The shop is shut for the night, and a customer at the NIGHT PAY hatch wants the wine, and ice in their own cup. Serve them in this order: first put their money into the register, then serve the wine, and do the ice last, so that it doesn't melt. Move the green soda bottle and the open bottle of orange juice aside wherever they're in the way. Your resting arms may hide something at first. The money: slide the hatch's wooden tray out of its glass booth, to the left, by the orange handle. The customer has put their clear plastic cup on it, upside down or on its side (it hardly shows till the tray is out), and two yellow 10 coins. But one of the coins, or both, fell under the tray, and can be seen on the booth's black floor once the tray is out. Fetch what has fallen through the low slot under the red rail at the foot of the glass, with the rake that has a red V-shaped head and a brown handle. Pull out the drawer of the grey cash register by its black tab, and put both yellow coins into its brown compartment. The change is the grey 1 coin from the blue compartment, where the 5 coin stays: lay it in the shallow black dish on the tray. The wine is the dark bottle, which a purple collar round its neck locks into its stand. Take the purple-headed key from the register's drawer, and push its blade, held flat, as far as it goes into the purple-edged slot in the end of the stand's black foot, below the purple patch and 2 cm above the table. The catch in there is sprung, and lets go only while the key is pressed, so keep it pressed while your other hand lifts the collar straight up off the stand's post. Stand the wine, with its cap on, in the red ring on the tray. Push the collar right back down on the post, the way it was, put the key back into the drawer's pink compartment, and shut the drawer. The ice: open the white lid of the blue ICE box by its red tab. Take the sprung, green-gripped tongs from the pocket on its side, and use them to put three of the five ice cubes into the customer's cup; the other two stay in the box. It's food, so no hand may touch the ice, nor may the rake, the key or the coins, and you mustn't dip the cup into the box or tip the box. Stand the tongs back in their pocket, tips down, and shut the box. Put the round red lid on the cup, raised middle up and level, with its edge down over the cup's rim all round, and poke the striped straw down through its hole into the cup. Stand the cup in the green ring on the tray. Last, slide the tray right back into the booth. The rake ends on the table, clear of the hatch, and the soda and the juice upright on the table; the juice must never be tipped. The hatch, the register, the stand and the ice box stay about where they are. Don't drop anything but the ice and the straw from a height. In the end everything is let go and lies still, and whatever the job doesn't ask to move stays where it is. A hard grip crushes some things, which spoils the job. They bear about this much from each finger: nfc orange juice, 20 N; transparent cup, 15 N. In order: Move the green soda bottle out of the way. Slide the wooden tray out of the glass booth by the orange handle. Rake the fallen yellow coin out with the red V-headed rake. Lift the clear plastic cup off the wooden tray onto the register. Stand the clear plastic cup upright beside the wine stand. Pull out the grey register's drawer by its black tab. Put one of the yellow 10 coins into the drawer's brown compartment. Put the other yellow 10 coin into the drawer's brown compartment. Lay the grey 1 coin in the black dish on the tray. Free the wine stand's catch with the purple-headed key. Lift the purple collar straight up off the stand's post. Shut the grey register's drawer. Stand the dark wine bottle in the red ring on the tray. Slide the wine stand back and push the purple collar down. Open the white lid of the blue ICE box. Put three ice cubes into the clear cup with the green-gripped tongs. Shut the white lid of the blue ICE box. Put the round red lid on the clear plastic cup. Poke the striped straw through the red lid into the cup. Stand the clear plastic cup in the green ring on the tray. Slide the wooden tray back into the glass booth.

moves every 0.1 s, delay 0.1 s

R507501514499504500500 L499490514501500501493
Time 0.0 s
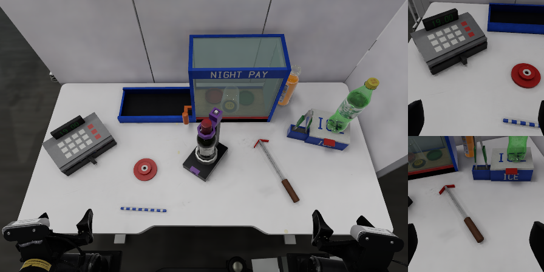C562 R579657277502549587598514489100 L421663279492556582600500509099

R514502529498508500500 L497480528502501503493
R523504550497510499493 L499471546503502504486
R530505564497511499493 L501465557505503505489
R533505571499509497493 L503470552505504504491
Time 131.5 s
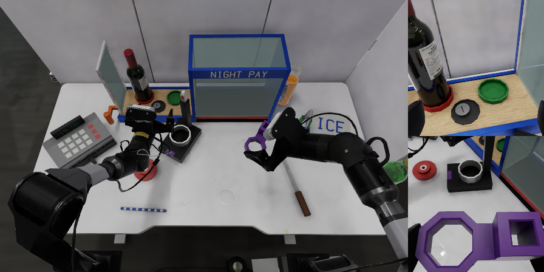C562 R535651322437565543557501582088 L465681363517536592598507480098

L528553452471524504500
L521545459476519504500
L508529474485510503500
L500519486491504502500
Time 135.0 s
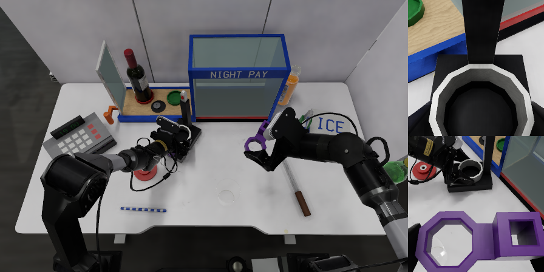C562 R535651322437565543557501582088 L481710356538566565587499451074

L501497502
L502497502
L501498502
L501498502
L501498502
L501498502
L501497502
L501498502
L501498502
L506494498
L511491494501501500490
L519492488501502500490
L528492482501503500490
L536492476501505499490
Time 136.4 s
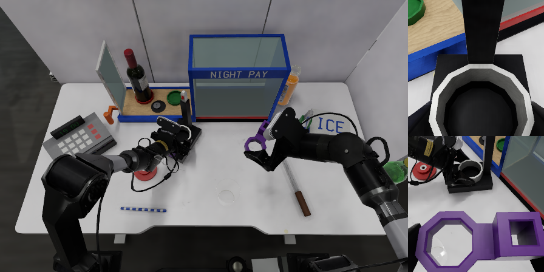C562 R535651322437565543557501582088 L482710355536566566588499453074

L543492471501507499490
L546492468501509499490
L500500500500500500490
L500500500500500500490
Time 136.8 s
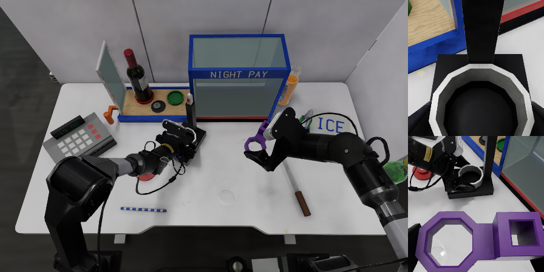C562 R535651322437565543557501582088 L487710353536566566588499453074

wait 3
L500496499
L500492499
L500490499
L500488499
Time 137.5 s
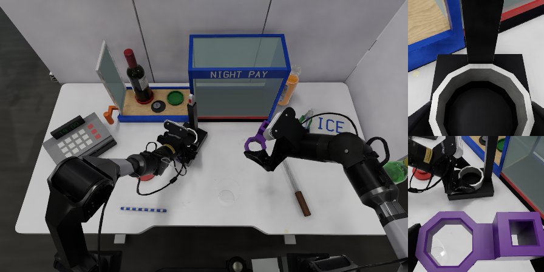C562 R535651322437565543557501582088 L487710352536566566588499452074

L500485499
L500482499
L500482499
L500483500
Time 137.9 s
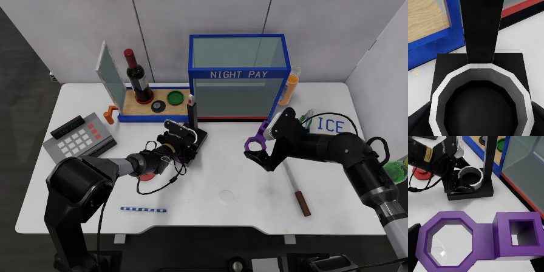C562 R535651322437565543557501582088 L487710352536568564587500451074

L501482502503500498490
L501482502503500498490
L501482502503500498490
L501483502503500498490
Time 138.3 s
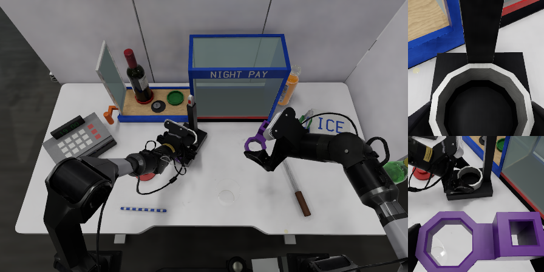C562 R535651322437565543557501582088 L487710351535569563587500451074

L501483503503499498490
L502484504504499497490
L502485506504499497490
L503485507505499497490
